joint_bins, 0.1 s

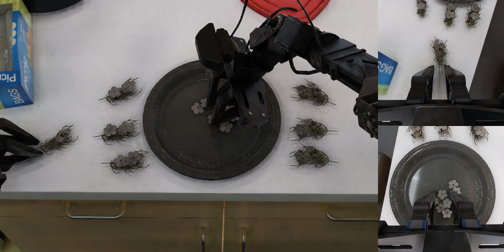R joints 22 62 -26 40 54 -107, 479 6 25, -10 53 -84, 97 23 2, 29. L joints 21 50 17 -75 51 154, 416 294 16, 30 -68 -67, -92 -40 -1, 20. Camera -1 -1 852, 48 5 -88, 3 -100 -4

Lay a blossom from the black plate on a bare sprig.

128 128 128 128 128 128 111 128 128 128 128 128 128 78
